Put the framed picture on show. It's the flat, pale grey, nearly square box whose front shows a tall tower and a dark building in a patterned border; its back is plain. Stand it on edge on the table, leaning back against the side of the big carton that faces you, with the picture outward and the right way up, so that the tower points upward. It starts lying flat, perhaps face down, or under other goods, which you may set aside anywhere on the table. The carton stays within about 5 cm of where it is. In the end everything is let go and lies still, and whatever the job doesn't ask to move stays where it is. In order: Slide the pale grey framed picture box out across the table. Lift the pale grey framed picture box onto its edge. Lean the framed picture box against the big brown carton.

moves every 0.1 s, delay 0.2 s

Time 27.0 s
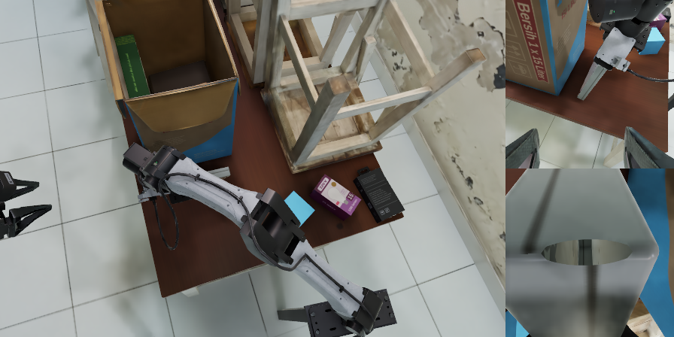C567 R481725335520592533472473592022 L411680307571550549560492421058

R508497501501500496490
R503496500
R501497499
R500497499
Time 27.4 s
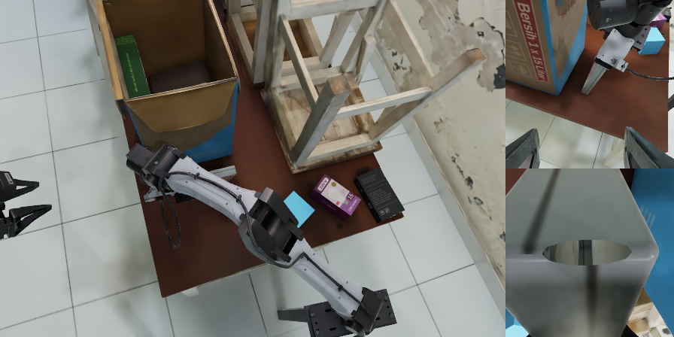C567 R484726336526591533471474592022 L411680307571550549560492421058

R499498499
R499498498
R499498499
R499498499
R499498499
R499498499
R499498499
R499498499
R499498499
R500498499
R500498499
hold
R498497500
R498496501
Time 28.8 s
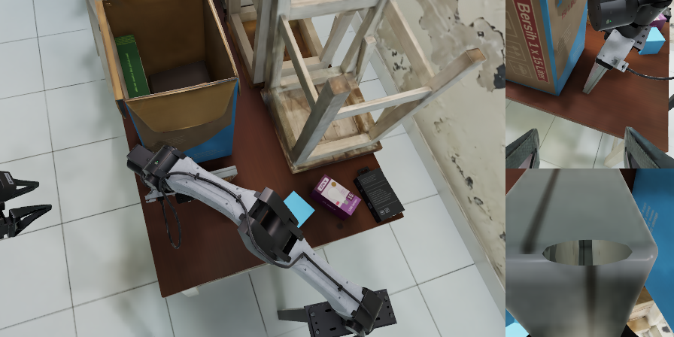C567 R485726336527590533471475592022 L411680307571550549560492421058

R498496501
R498499501
R498502500
R498504500
R498506501
R497507502
R496510502
R496509502
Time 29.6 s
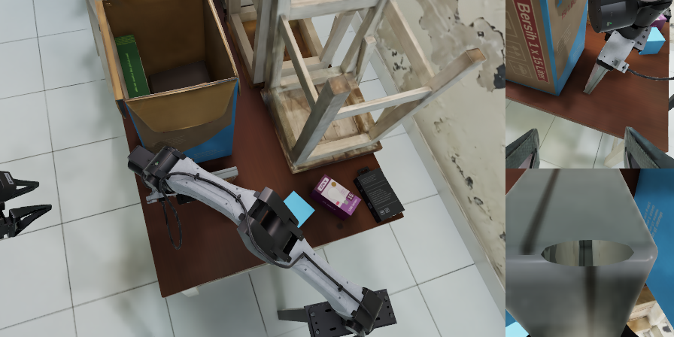C567 R485727335528590533471475592022 L411680307571550549560492421058

R496509502
R496509502
R496509502
R496509502
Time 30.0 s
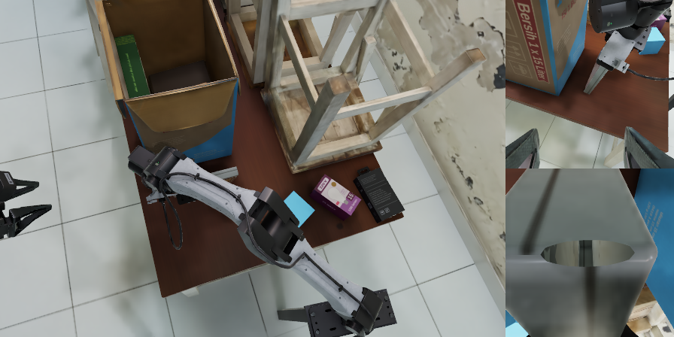C567 R486727335527590533471475592022 L411680307571550549560492421058

R496509502
R496508502
R496508502
R497508501
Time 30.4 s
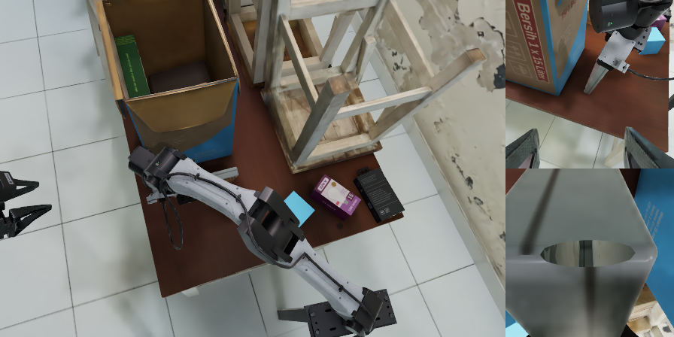C567 R486727335527590533471475592022 L411680307571550549560492421058

R497508501
R497507501
R499504501500500501533
R500500500500500501533
R499496503501500501527
R500489504502500500500
R499484508504500501500
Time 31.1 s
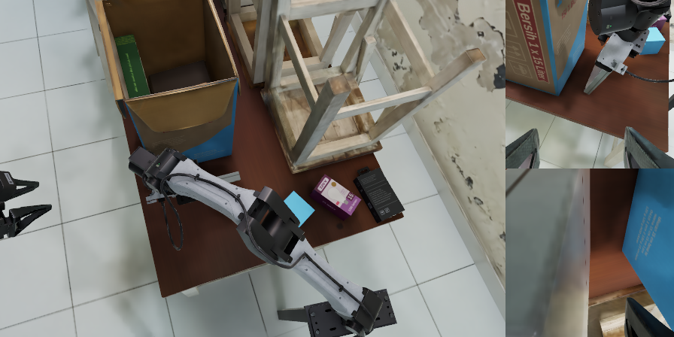C567 R485729336526590534471474592053 L411680307571550549560492421058

R498480511505500501500
R496478515508500503500
R495475519510500504500
R494474522513500505500
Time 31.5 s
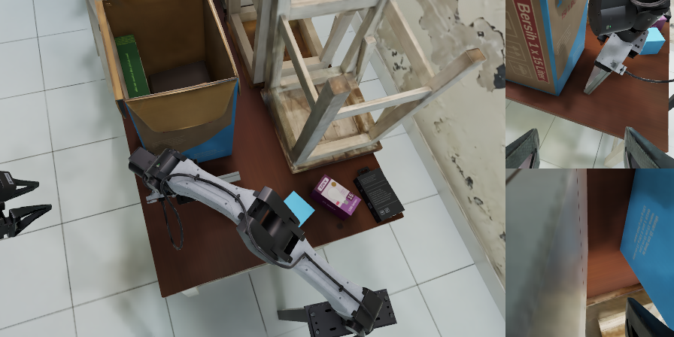C567 R485728337526590536471472592053 L411680307571550549560492421058

R495473524514500505500
R495474525515500505500
R495474526516500505500
R495477527516500505500
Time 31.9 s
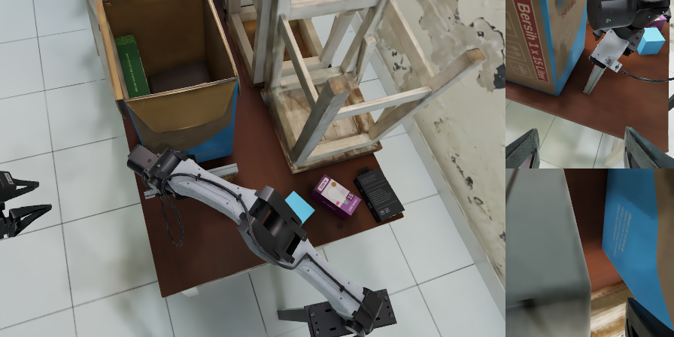C567 R483726341523587545472462588053 L411680307571550549560492421058

R495479527516500505500
R496480522512500504500
R496480521511501504500
R495479520511501504500
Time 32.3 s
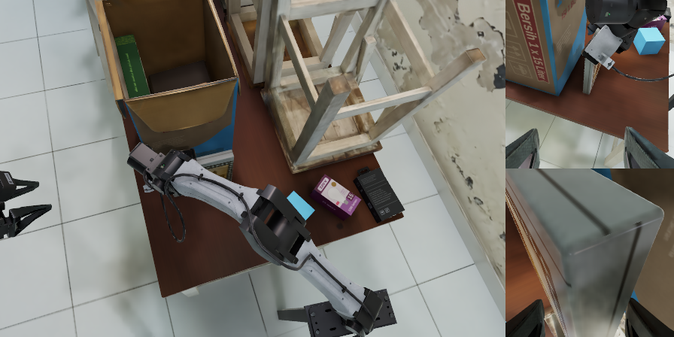C567 R481724347519581556473450582053 L411680307571550549560492421058

R496481518511501504500
R498483515509500503500
R499484514508500502500
R498481515508500503500
